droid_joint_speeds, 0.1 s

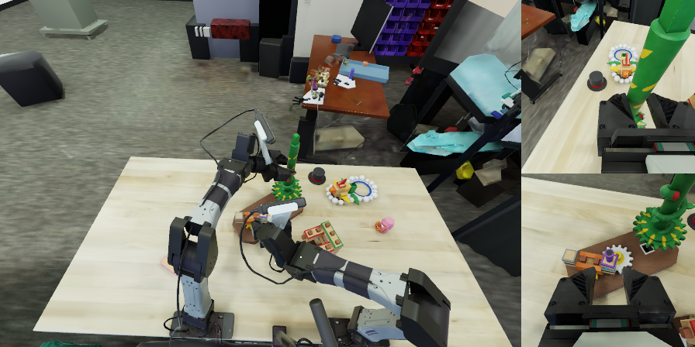R joints 60 85 55 -8 37 25, 314 54 153, 83 24 -50, 27 -96 0, 44. L joints -15 108 100 -25 49 29, 463 -25 275, 32 -87 -36, -94 -34 -3, 30. Camera -58 76 865, 63 1 -78, 4 -100 2

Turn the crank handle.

[-0.07, 0.08, 0.01, 0.10, -0.05, -0.05, 0.53, 0.00, 0.00, 0.00, 0.00, 0.00, 0.00, 1.00]
